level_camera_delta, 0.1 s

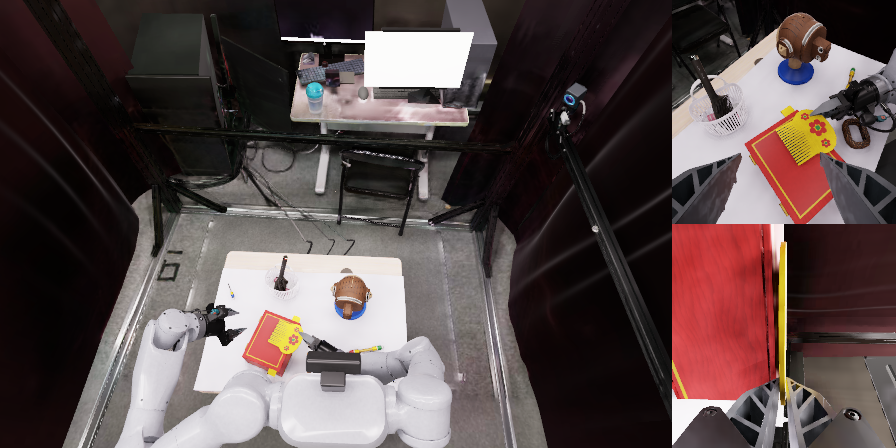R -142 1395 410, -81 2 59, -1 -100 2, 3. L -321 1186 387, 56 75 36, 54 0 -84, 58. Camera 1518, -1 84 54, 100 1 0

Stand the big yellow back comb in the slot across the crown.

R507463502503494496497 L500500500500500500499
